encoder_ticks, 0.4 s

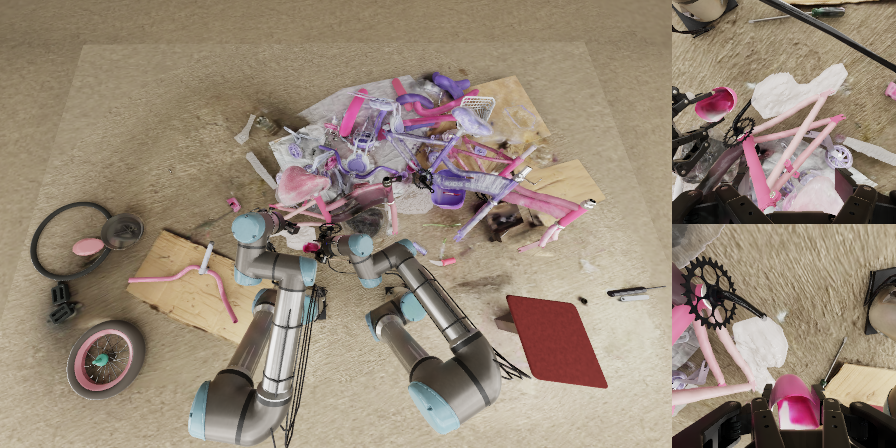R joints 116 -109 133 -137 -63 -47, 255 177 235, 12 56 -82, -98 20 0, 44. L joints 79 -125 115 -100 -94 18, 340 282 374, 33 -13 -94, 48 87 5, 87. Camera 94 113 1248, 25 -3 -97, -3 -100 2
3364,811,3559,485,1329,1517,44,2951,622,3355,915,979,2255,87

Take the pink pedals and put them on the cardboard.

3364,811,3559,485,1329,1517,4,3012,639,3386,955,851,2602,87
